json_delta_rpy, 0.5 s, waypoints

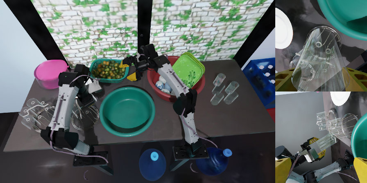R 400 57 346, -3 94 -34, -12 -34 -93, 91. L 271 287 286, 22 10 -97, -80 -55 -24, 58. Camera -197 4 995, 57 -1 -82, -6 -100 -3

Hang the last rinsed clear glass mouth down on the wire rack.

{"right": {"position": {"x": 0.1, "y": -0.1, "z": 0.4}, "rotation": {"roll": -0.1, "pitch": 0.0, "yaw": -0.1}}, "left": {"position": {"x": 13.7, "y": 24.0, "z": -5.1}, "rotation": {"roll": 2.4, "pitch": 2.4, "yaw": -11.8}, "grip": 0.19}}
